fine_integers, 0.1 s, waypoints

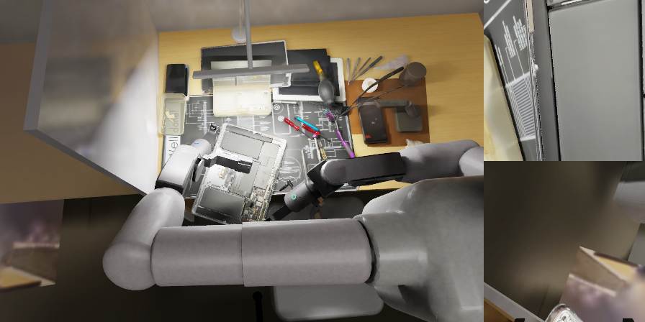R 65 306 27, -36 64 -68, -33 59 74, 70. L 392 414 10, 66 -27 -70, -63 29 -72, 0. Camera 12 361 899, 29 -2 -96, -8 -100 0
6454,30646,2723,6789,-26158,-11461,7040,39204,41369,996,-13898,21329,-8896,0

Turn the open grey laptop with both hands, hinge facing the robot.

6514,31444,3123,6681,-25806,-12087,7040,39452,39345,796,-13372,21928,-9352,0
